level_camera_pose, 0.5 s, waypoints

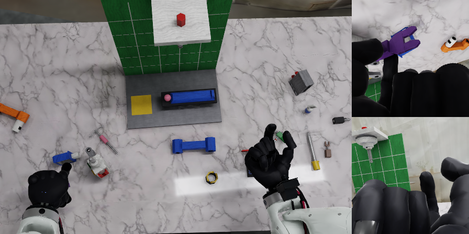R 248 856 227, 42 -48 77, 71 -35 -61, 20, tips -13 -143 195, -2 -163 187, -30 -137 94, -13 -136 82, 2 -128 80. L -301 1019 116, 20 98 7, -35 1 94, 9, tips -24 158 180, -16 163 175, -29 139 85, -18 136 76, 1 130 70. Camera 1124, 0 96 29, 100 0 0
R562714307542452577571465439020t500500500i500500500m500500500r500500500l500500500 L425755279520598507465501594009t500500500i500500500m500500500r500500500l500500500

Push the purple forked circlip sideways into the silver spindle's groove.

R565719304545475586576461448022 L431741274530595504477503597000
